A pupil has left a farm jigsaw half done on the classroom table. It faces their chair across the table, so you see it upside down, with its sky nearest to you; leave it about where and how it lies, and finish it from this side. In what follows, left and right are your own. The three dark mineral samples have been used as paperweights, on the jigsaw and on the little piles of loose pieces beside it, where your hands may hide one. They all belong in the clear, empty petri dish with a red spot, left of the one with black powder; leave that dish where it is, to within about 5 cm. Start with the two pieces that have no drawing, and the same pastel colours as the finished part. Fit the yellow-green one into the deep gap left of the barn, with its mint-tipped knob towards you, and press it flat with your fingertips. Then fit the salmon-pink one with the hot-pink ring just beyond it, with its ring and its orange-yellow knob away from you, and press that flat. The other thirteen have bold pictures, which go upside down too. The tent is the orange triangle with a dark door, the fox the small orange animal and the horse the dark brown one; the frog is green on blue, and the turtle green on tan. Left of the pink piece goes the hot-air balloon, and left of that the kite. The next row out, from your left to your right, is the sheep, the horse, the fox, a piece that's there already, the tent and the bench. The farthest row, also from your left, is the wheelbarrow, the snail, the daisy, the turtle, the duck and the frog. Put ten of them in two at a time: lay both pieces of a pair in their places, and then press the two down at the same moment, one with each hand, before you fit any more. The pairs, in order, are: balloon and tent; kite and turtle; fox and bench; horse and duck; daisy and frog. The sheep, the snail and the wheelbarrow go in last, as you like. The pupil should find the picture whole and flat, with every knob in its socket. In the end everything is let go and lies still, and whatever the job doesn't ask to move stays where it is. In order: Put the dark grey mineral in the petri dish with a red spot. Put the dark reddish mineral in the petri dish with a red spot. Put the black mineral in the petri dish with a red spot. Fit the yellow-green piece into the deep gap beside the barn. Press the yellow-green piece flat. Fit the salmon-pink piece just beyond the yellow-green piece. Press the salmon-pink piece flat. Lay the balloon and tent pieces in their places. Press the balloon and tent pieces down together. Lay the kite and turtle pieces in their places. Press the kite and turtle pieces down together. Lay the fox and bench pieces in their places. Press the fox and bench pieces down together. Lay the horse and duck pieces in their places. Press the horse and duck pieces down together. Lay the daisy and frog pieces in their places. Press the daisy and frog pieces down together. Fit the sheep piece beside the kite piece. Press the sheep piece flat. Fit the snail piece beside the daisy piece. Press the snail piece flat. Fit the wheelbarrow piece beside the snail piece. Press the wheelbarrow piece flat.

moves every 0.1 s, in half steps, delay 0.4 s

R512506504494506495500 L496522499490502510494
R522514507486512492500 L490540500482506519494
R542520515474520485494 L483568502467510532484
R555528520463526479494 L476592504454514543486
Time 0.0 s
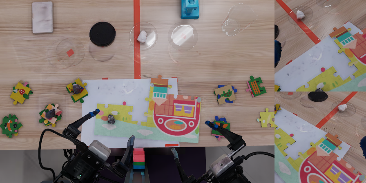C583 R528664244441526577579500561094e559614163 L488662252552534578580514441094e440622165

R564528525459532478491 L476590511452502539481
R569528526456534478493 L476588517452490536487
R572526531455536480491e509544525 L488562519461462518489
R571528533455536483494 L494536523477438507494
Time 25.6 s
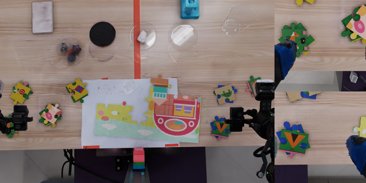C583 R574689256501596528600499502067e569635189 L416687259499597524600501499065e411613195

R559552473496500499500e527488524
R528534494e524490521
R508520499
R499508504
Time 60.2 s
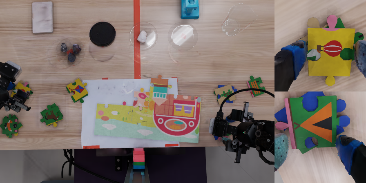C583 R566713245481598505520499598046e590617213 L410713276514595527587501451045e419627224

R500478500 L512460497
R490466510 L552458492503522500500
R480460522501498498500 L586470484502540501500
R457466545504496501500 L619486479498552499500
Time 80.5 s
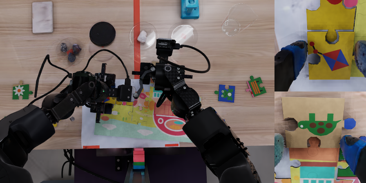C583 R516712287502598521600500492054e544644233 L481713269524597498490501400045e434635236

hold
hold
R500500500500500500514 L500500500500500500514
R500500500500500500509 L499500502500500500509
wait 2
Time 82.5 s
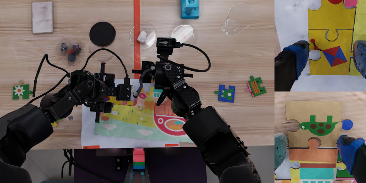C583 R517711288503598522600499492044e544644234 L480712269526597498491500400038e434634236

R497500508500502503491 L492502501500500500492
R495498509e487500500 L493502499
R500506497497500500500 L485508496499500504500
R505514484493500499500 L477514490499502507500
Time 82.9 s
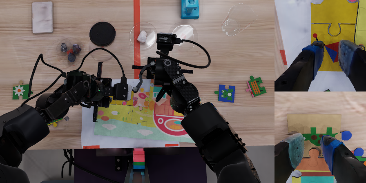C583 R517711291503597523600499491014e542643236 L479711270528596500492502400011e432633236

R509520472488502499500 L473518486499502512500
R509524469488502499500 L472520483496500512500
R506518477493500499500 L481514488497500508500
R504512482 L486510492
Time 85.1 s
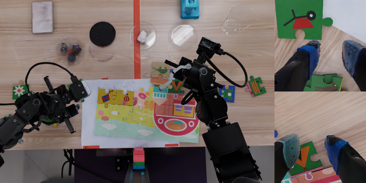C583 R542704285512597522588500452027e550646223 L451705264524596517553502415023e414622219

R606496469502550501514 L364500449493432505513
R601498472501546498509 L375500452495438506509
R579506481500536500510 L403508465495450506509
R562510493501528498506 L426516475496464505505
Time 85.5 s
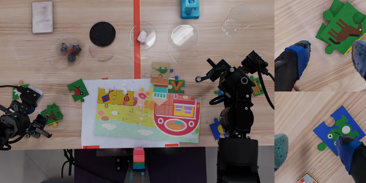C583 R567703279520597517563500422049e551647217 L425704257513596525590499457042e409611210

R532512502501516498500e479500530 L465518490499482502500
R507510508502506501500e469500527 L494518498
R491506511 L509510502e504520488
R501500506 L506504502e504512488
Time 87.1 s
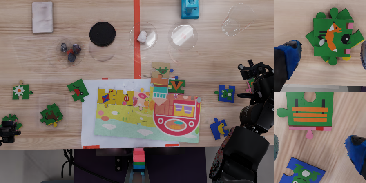C583 R587706274524597509534500406065e548647223 L400707249498597525600502503056e408610207

R497536508500504503500e485494532 L507526511
R493528505e483494528 L507522511
R491520505 L505516509e512528491
R498510503 L502508507e509518492
R497504500 L502504501
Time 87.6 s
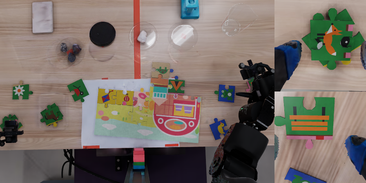C583 R588710275526596509533500406065e548646225 L401711250497597525600502502056e409613207

R496504499 L499504494
R496504499
R497504498
R495502496
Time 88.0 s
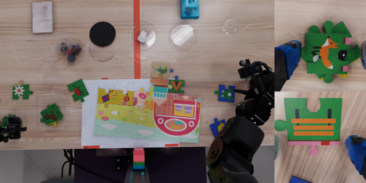C583 R588713276526596509532500405065e546646228 L401713252497597526600502503056e411618206

R497502498
hold
R495502496498500503500
R491504493
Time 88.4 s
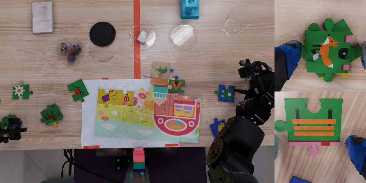C583 R588713276526596509532500405065e546646229 L401713251497597525600502503056e411618206

R489504494
R494504495
R494504495
R494504495
R494504495
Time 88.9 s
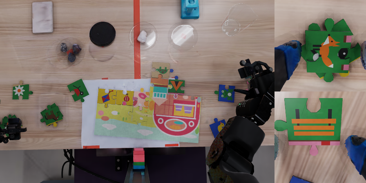C583 R588713276525596509532501405065e546646228 L401713251497597525600502503056e411618206

R494504495
R494504495
R494504495
R494504495
R495504496
R495504496
R495504496496500502495 L500500500500498500495
R495504496496500502495 L501500498500498500495
R496502499499500502492 L502500501501500498492
R497502498499500502492 L501500498500500500492
R497502498499500502492 L500500497500500500492
R498502499499500502492 L500500497498500499492
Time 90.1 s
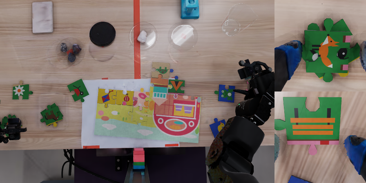C583 R588713275525596508532500405062e546646228 L401713251498597525600502503054e411618206

R498502499500500500492 L501500496497500500492
R498502499500500500492 L500500497497500500492
R498502499500500500495 L500500497498500499495
R498502499500500500495 L501500498500500500506
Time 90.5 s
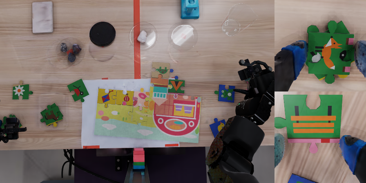C583 R587713275524597508532500405053e546646229 L401713252498596526600502503044e411618206

R498492499500500500506 L506480502500502500500
R498484499 L512462501500506500500
R497466500501494498500 L548456517502526501500
R499450504502488494500 L582462529503544502500
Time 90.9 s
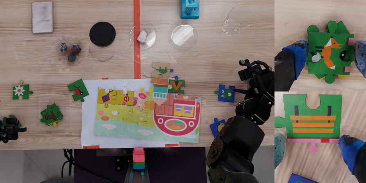C583 R587713275524597508532500405051e546646228 L401713251498597525600502503043e411617206

R486450504505474491500e475508473 L616478540504554498500
R471458505506462492500e472510465 L626488543504558498500
R454476500507456495500 L634492552507558495500
R461482498505454491500 L640492554508558493500e528560517
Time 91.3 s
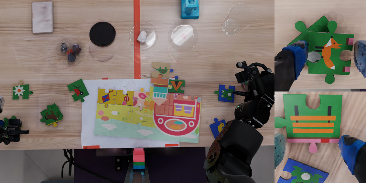C583 R583711273520598506534499406051e545647225 L408708251500597523600502492043e409613206

R457486497506452492500 L640490554508558493500e534566524
R454488500508452493500e514502447 L646490554507556491500
R453490499507454495500e525500449 L646490554507558491500
R457488499506452492500 L646490554507558491500
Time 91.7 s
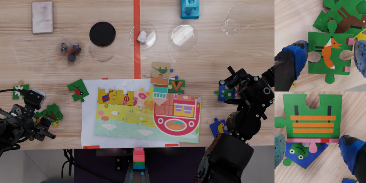C583 R574706271518598512558499418051e540648218 L431707255507598518588503452043e411618208

R455488503508452493500 L644488557508558493500
R453488504509452495500 L639488556507558495500
R455490505508456496500e533494475 L642486556508558493500
R459490506508460496500e539494482 L642486556508558493500
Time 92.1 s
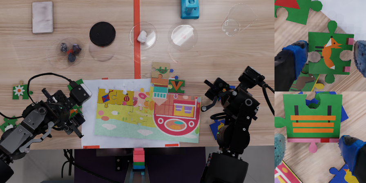C583 R562706268513598518582500442051e541649207 L457708260517598513560500420043e419629215

R465496513508464493500 L632490553507552495500
R464500517508468496500 L620492551505546497500
R475506526508478496500 L594500549504532495500
R487510530508488496500 L574506545504520495500e572482554
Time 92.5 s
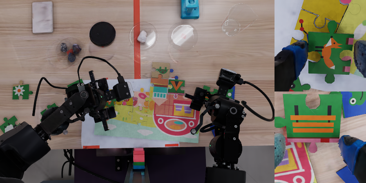C583 R551706265506597522596500470051e544648201 L482708266522597505522500402043e433637228

R493508535508494496500e514502524 L543510536504510498500e547482537
R494506536508496496500e516502525 L521506532506504499500
R504498531508498496500 L511500521
R506492525507498498500 L507496511
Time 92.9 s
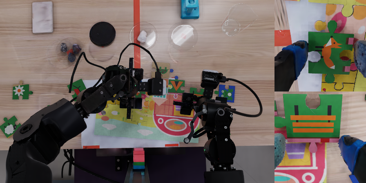C583 R544709265502597523599500488051e546648201 L502709273524597499494500400043e450639240

R510488523508498496500 L507494508
R508488522510498497500 L504494508
R507488521510500497500 L505494509
R508488522508500496500 L504494508
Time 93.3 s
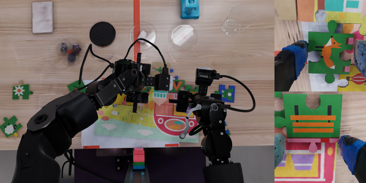C583 R542712268502597523599500490051e547648204 L505711276524597499492501400043e456637244

R506492515 L503496505
R503494512
R502496507
R502498504
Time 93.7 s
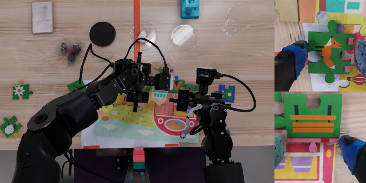C583 R542711268502597524599500490051e547648204 L506711277524597500491502400043e456637244

hold
hold
hold
R495506506499498504500 L507508508498498499500
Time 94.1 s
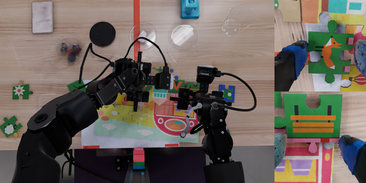C583 R543711270503597526599500490051e547648204 L506711277524597500491502400043e456636245

R490512513498496506500 L512516514497496498500
R491510508 L507512511
R494504501 L503504502
R495502496
R497502498
R495502496
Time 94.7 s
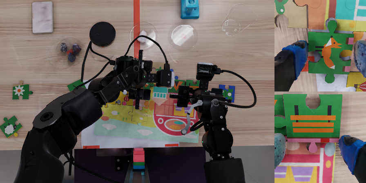C583 R543711272502597526600501491051e547648206 L507712279526597499493501400043e459636245

R494502498
R497502498
hold
hold
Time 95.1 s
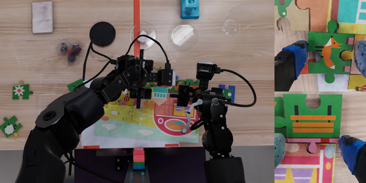C583 R542711272502597526600501491051e547648206 L508712279526597499493501400043e460636246

hold
R501502496498502499500 L497502500
R501504493497502498500 L496502499499500504500
R501504496 L497502498
R501504496
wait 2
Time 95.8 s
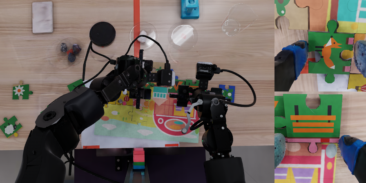C583 R542712272501597526600501491051e547648206 L507713279525597499493501400043e460636246

hold
L503498500500500497500
hold
hold
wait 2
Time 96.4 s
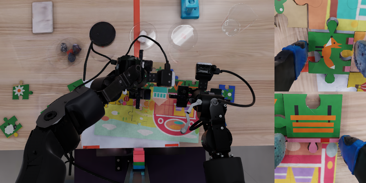C583 R542712272502597525600501491051e547648206 L507713279524597499493501400043e460636246

hold
hold
hold
R500500500500500500514 L500502500498500499514
R500500500500500500509 L500500500498500499509
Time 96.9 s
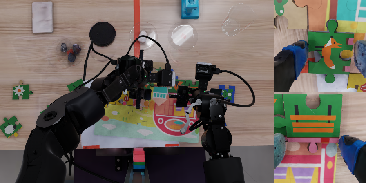C583 R542712272502597525600500491051e547648206 L507713279524597499493501400043e460636246

R502500501
hold
hold
hold
hold
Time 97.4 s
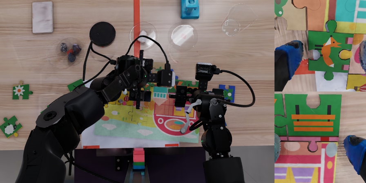C583 R542712271502597525600500491061e547648206 L508713279525597498493500400053e460636246

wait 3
L500492500
L500484500
L502488501501500498492
L499496504501502498492
L496500505502502497481
L495502506502500497484
L491504505502500497480
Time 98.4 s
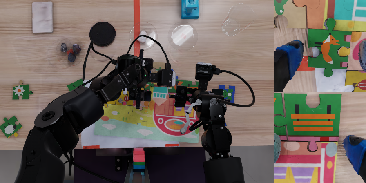C583 R542712271502597525600500491061e547648206 L507711278525597498493500400051e459636246

L495502503502502497487
L490504503503502500487
L493502502503500500492
L488508499500500503500
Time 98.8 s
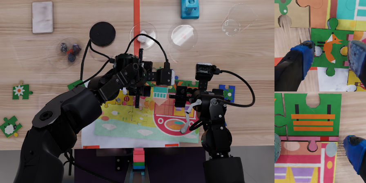C583 R542712271502597525600500491061e547648206 L508711279528596498492501400028e458635246

L481512495499500507500
L481514495499502507500
L484512495499502507500
L491508495
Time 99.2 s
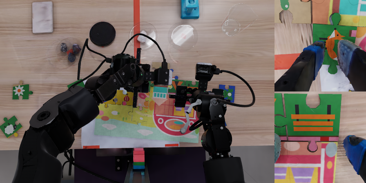C583 R542712271502597525600500491061e547648206 L506711280528596499492502400012e457635246

L497504495
L498504496
L498504496
L498504496
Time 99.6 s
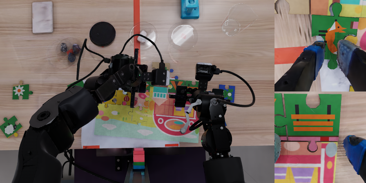C583 R542712271502597525600500491061e547648206 L504713280525597499492501400012e457635246

L498504496
L500502497
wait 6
L498502499500496500500
L497502500500492500500
L498502499498494499500
hold
hold
hold
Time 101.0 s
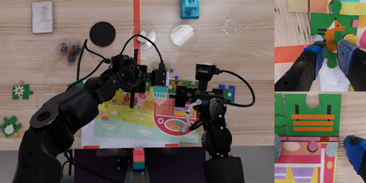C583 R542712271502597525600500491061e547648206 L503713280524597500492502400012e457636246

L497500500498494499500
L498500503500490497500
L499500502500492497500
hold
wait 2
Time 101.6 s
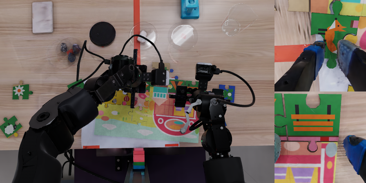C583 R542712271502597525600500491061e547648206 L503713280524597500495501400012e457636245

L498498503500494500500
L498498503500490500500
L496498505500492500500
L498500503
L498498503
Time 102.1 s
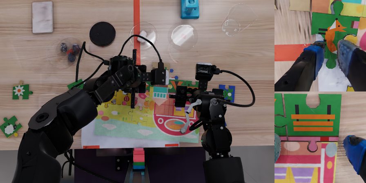C583 R542712271502597525600500491061e547648206 L503713280525597501497502400012e457636245

L498498503
L498498503
L496500502
L496500502
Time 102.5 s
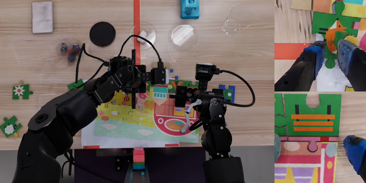C583 R542712271502597525600500491061e547648206 L503713280525597501500501400012e456636244

hold
hold
hold
hold
